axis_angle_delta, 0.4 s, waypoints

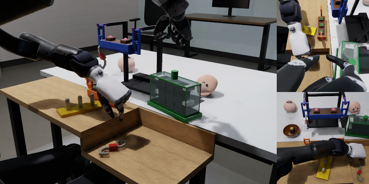R 510 -242 270, -1 71 -70, 100 -1 -2, 13, tips -4 99 166, -4 132 182, -15 93 120, -33 96 122, -55 97 119. L 398 -162 21, 9 -1 -100, 4 -100 1, 27, tips -1 109 159, 0 160 167, 8 104 106, 27 105 107, 46 109 110. Camera -155 -801 418, 67 66 -34, 70 -72 -1

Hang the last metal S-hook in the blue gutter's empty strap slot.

right position: 0.4 -0.1 1.0; rotation: -0.48 -0.86 -0.17 1.2; gripper: 1.8; thumb: 0.0 0.0 0.0; index: 0.0 -0.1 0.0
left position: -1.0 -2.8 -2.2; rotation: -0.38 0.76 -0.53 4.2; gripper: 1.8; thumb: 0.0 0.2 -0.1; index: 0.0 -0.3 0.0
